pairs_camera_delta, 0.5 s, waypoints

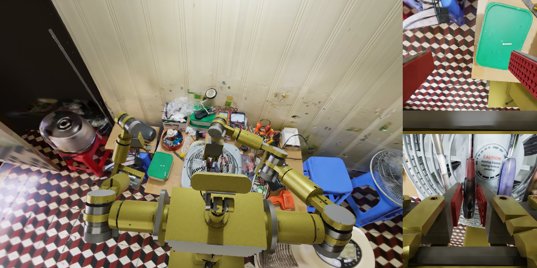R 45 175 1276, -13 68 72, 99 13 6, 18. L -356 108 1276, 0 51 86, 100 6 -4, 83. Camera 1352, 0 -55 -83

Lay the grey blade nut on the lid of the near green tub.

R: position x=+15 y=-29 z=-30 rotation rx=+0.8 ry=+0.6 rz=-0.6 grip=+7 | L: position x=+56 y=-39 z=+64 rotation rx=+3.3 ry=+8.0 rz=+10.7 grip=-21
